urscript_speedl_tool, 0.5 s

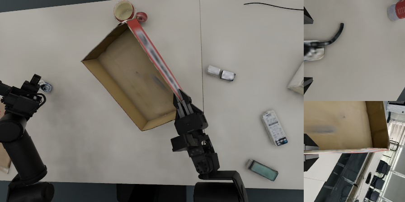R 18 529 1, -34 33 88, 84 -33 44, 7. L -621 668 41, -52 79 33, 54 0 84, 84. Camera 739, -13 99 -3, 99 13 0

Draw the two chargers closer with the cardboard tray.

speedl(in_tool([-0.194, -0.070, -0.061, -0.03, -0.46, 0.82]), a=5) # right
rq_move(255) # right
speedl(in_tool([0.000, 0.000, 0.000, 0.00, 0.00, 0.00]), a=5) # left
rq_move(52) # left
